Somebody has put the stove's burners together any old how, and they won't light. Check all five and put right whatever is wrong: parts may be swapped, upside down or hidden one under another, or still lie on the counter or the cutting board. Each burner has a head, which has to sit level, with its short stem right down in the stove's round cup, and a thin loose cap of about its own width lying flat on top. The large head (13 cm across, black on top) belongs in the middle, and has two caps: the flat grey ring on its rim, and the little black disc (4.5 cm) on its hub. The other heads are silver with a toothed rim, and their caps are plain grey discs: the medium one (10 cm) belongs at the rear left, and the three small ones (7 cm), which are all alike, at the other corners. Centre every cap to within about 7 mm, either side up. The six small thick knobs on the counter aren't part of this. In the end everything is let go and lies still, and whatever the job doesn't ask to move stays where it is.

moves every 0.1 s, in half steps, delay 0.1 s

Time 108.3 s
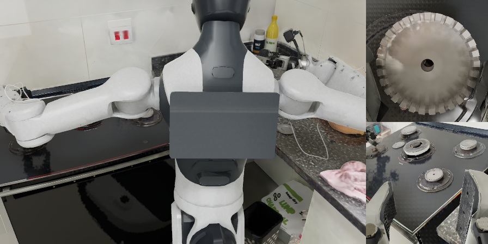C533 R570632567407493537535519592049e655641469 L347705549498582557600501503071e399634456

L487508482e503504492
L496500497
hold
hold
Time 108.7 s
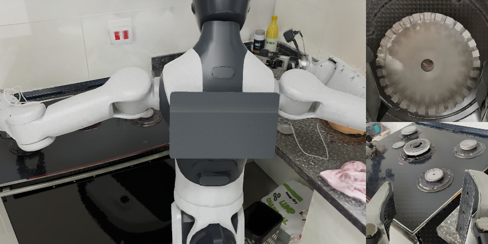C533 R570632567407493537535519592049e655641469 L345706546496583556600501505071e400634454

hold
L498504500
L500508500
L500510498
L500508498
L500508498
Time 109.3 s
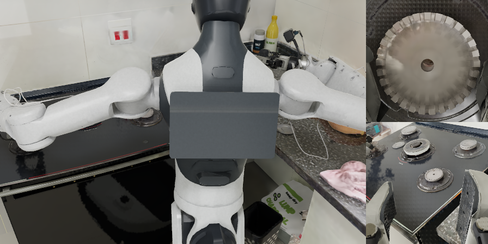C533 R570632567407493537535519592049e655641469 L345708546496583556600501505071e400635455

L500510498
L500510498
L500508500
L500506500
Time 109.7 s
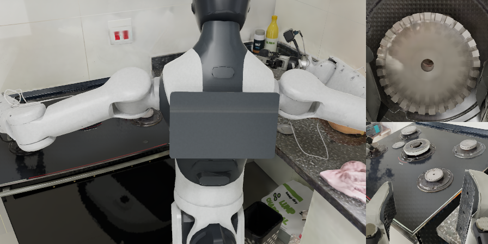C533 R570632567407493537535519592049e655641469 L346709546496583556600501505071e400635455

L498506500
L498508500
L500508500
L500508500
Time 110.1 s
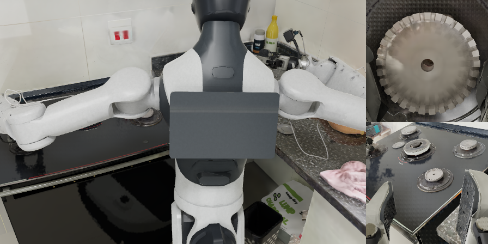C533 R570632567407493537535519592049e655641469 L346711546496583556600501505071e400635455

L500508500
L500508500
L500508500
L500508500
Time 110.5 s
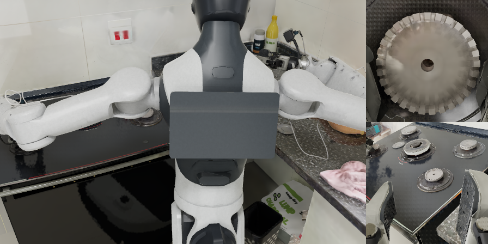C533 R570632567407493537535519592049e655641469 L346712546496583556600501505071e400635455

L500508500
L498508500
L498510500
L500508498
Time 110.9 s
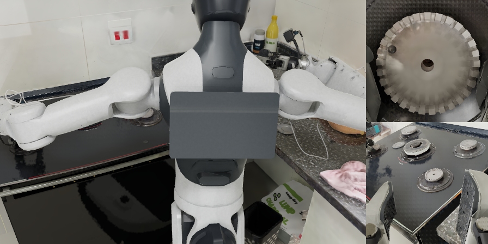C533 R570632567407493537535519592049e655641469 L345713547496582557600501505071e399635456

L500500500500500500490
hold
L500500498
hold
L500500498500500500516
L502500500500500500516
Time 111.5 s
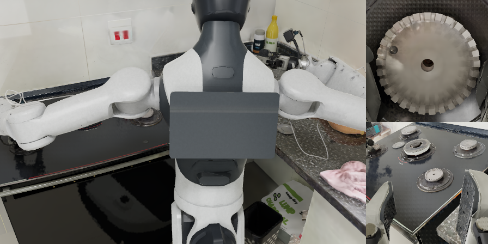C533 R570632567407493537535519592049e655641469 L345713547496582557600501506071e399635456

L502486500500500500513
L500474498
L500454500
L500440500
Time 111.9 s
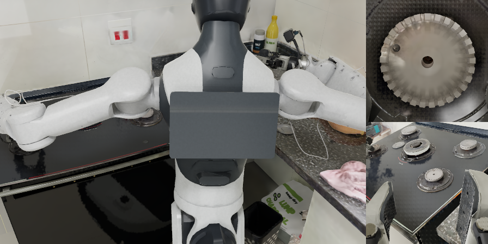C533 R570632567407493537535519592049e655641469 L345709546496582557600501506085e400635455

L499458504
L500486502
hold
hold
